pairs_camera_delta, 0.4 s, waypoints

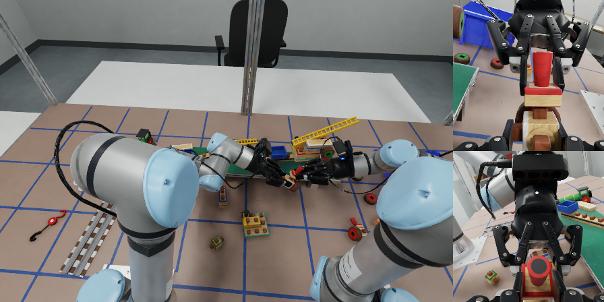R 256 82 837, -95 18 24, 12 -51 85, 31. L 225 108 865, 87 46 17, -10 51 -86, 43. Camera 897, 1 -67 -74

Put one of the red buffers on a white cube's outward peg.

R: position x=+0 y=+0 z=+0 rotation rx=+0.0 ry=-0.1 rz=-0.1 grip=-31 | L: position x=+1 y=-2 z=-3 rotation rx=-0.1 ry=+0.3 rz=-1.2 grip=-40
